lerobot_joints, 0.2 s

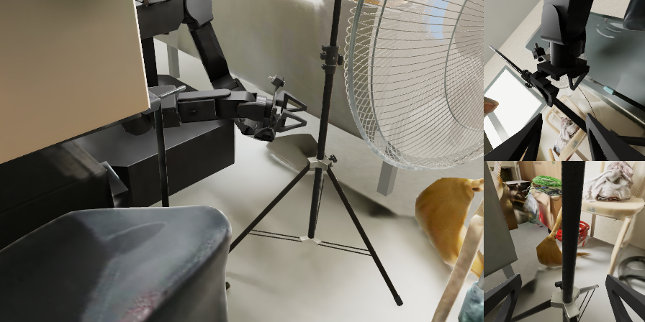R joints -66 9 70 -67 -61 -11 12, 655 95 -242, 75 65 -14, 66 -75 1, 89. L joints 17 -12 -26 72 -38 37 33, 510 116 -331, 65 -42 63, 33 -59 -73, 48. Camera 1401 -813 394, -61 55 -56, 67 74 0
{"right_j1.pos": -65.7, "right_j2.pos": 9.3, "right_j3.pos": 70.4, "right_j4.pos": -66.8, "right_j5.pos": -61.0, "right_j6.pos": -11.3, "right_j7.pos": 11.7, "right_grip.pos": 89, "left_j1.pos": 17.4, "left_j2.pos": -12.5, "left_j3.pos": -26.3, "left_j4.pos": 72.1, "left_j5.pos": -38.0, "left_j6.pos": 36.8, "left_j7.pos": 32.5, "left_grip.pos": 48}

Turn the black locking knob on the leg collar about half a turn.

{"right_j1.pos": -65.4, "right_j2.pos": 9.9, "right_j3.pos": 70.2, "right_j4.pos": -67.6, "right_j5.pos": -61.0, "right_j6.pos": -11.6, "right_j7.pos": 11.5, "right_grip.pos": 90, "left_j1.pos": 17.4, "left_j2.pos": -12.5, "left_j3.pos": -26.3, "left_j4.pos": 72.1, "left_j5.pos": -38.0, "left_j6.pos": 36.8, "left_j7.pos": 32.5, "left_grip.pos": 48}
